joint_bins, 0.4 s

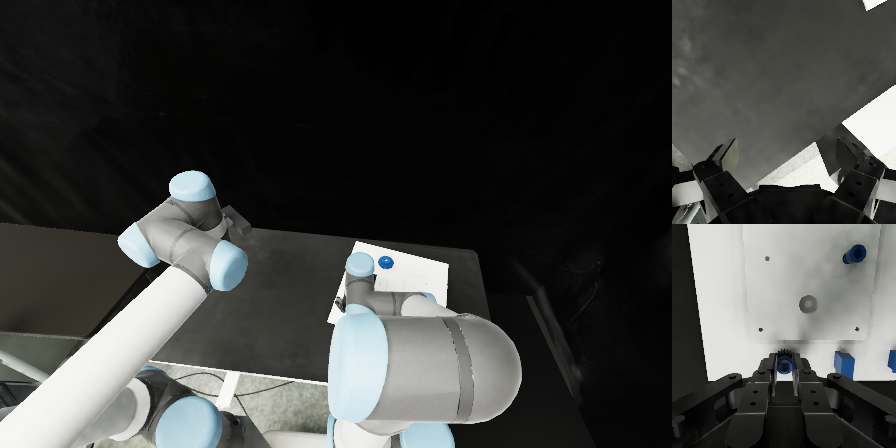R joints -179 -88 139 -140 -90 17, 359 -109 39, 0 0 -100, -27 -96 0, 13. L joints -204 -117 115 -90 -89 18, 335 247 307, 3 0 -100, -68 -74 -2, 85. Camera -127 -43 964, 70 1 -71, 3 -100 3

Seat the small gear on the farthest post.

121 106 123 154 128 121 82 128 128 128 128 128 128 255
